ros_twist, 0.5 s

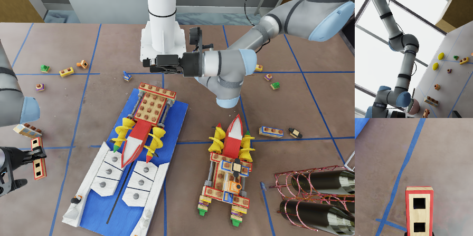R 651 -469 77, -24 -4 -97, 38 -92 -6, 32. L 429 -49 306, -7 -99 -12, -49 14 -86, 85. Camera 795 8 705, -42 7 -91, 6 100 5

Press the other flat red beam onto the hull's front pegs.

right_twist: {linear: {x: -0.107, y: 0.157, z: 0.160}, angular: {x: 0.94, y: -0.18, z: 0.29}}
right_gripper: {position: 0.000}
left_twist: {linear: {x: 0.001, y: -0.002, z: 0.001}, angular: {x: 0.00, y: 0.00, z: 0.00}}
left_gripper: {position: 0.085}
